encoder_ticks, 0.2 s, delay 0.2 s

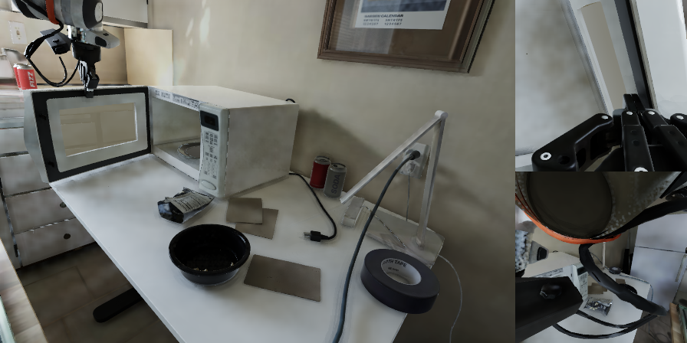R joints 1 20 53 -108 -12 133 60, 421 522 289, 3 26 -96, 7 96 26, 3. Camera 76 -520 454, 71 59 -37, 67 -74 10
2055,2280,2647,821,1914,3565,2735,3

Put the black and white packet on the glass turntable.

2050,2267,2620,806,1848,3488,2709,20
